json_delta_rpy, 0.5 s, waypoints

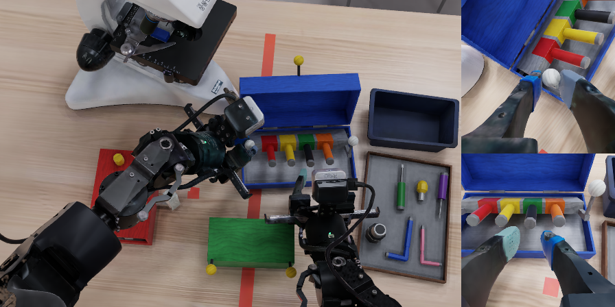R 322 -90 65, 89 13 -44, 15 -99 0, 24. L 355 14 79, 43 -55 -72, -79 -61 0, 15. Camera 37 13 890, 35 3 -94, 9 -100 0

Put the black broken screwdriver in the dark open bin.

{"right": {"position": {"x": 25.9, "y": 4.4, "z": -14.0}, "rotation": {"roll": 0.0, "pitch": -0.6, "yaw": -0.6}, "grip": 0.20}, "left": {"position": {"x": 0.1, "y": 0.1, "z": 0.1}, "rotation": {"roll": -0.1, "pitch": 0.0, "yaw": 0.1}, "grip": 0.04}}
